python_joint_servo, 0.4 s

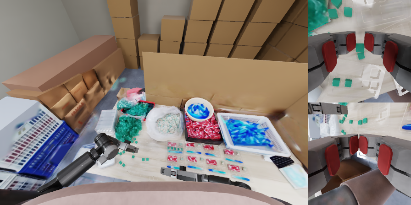R joints -121 63 -149 110 -7 -21 -115, 225 -59 132, 26 73 -63, 3 -66 -75, 11. L joints -90 -103 132 -79 6 69 -22, 390 156 46, 20 -24 -95, -40 -91 15, 19. Torso joints 249. Base. Camera 79 -1 943, 68 -1 -73, -1 -100 1
right.servo_j([-2.105, 1.094, -2.609, 1.914, -0.127, -0.373, -2.010])
right.gripper.move(0.011)
left.servo_j([-1.579, -1.795, 2.300, -1.376, 0.113, 1.212, -0.381])
left.gripper.move(0.019)
torso.move(0.249)
base.move(0.000, 0.000, 0.000)

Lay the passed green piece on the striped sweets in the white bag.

left.servo_j([-1.582, -1.778, 2.237, -1.423, 0.037, 1.227, -0.373])
